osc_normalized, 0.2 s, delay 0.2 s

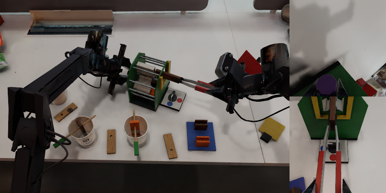R 446 -152 122, 31 77 -56, 93 -37 -1, 26. L 569 96 42, 36 -59 -72, 74 -29 61, 18. Camera 8 8 711, 57 5 -82, 4 -100 -4

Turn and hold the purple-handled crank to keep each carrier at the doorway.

[-0.072, -0.139, -0.032, -0.017, 0.010, 0.089, 0.71, 0.000, 0.000, 0.000, 0.000, 0.000, 0.000, 0.79]
